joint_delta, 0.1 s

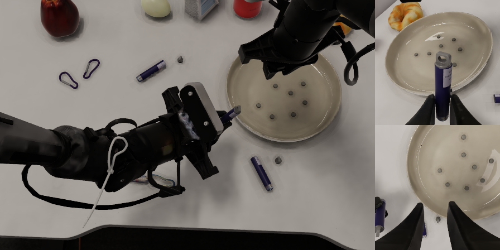R joints 30 106 -84 4 63 8, 343 -106 157, 8 12 -99, 33 -94 -9, 21. L joints -52 108 -38 1 -35 19, 281 -27 88, 53 -65 -54, -84 -49 -24, 12. Camera -9 -8 715, 41 5 -91, 7 -100 -2

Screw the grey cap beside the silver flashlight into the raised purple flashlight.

R483580462487501430501 L514454492521626528488
